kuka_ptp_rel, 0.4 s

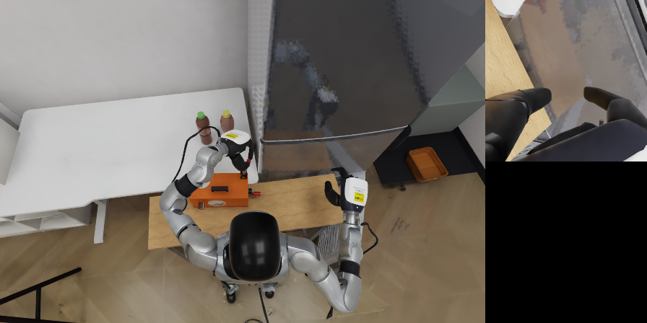R joints 48 -41 -33 -22 -13 -15 -13, 283 -313 221, 77 38 -51, 63 -35 69, 40, tips -19 96 190, -20 149 198, -18 101 111, -37 101 107, -57 105 101. L joints -63 46 -34 -13 10 34 -60, 344 -8 253, -22 -48 -85, 92 -40 -1, 15, tips 10 105 187, 11 135 192, 12 102 112, 31 108 109, 50 113 101. Camera -112 24 1120, 46 -1 -89, -3 -100 -1

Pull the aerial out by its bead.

R: GRIP(45.6)
L: PTP_REL {A1 -0.21, A2 -0.07, A3 0.21, A4 0.19, A5 0.11, A6 -0.04, A7 -0.38}
L: GRIP(0.0)
